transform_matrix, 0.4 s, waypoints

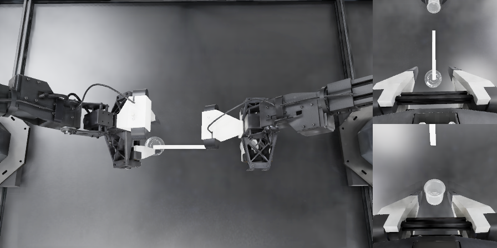R 5 -158 34, 0 1 -100, 100 -1 0, 47. L 7 65 85, 1 -66 -75, -100 -1 0, 57. Camera -173 -12 789, 29 1 -96, 0 -100 -1
right matrix: 0.006 1.000 0.004 0.005 1.000 -0.006 0.005 -0.158 0.005 0.004 -1.000 0.034; gripper: 0.047
left matrix: 0.009 -1.000 0.010 0.007 -0.753 -0.013 -0.657 0.065 0.658 -0.001 -0.753 0.085; gripper: 0.057

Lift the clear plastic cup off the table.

right matrix: 0.004 1.000 0.004 0.005 1.000 -0.004 0.007 -0.158 0.007 0.004 -1.000 0.034
left matrix: 0.008 -1.000 0.010 0.007 -0.731 -0.012 -0.682 0.065 0.682 -0.002 -0.731 0.091
